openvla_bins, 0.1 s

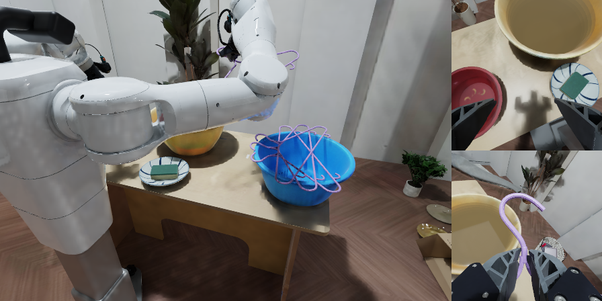R 33 -348 953, -15 15 98, 83 -52 20, 14. L -446 -187 981, 28 61 74, 75 34 -56, 79. Camera 637, 0 -86 -51

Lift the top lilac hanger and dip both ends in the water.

128 128 128 128 128 128 0 128 128 128 128 128 128 255
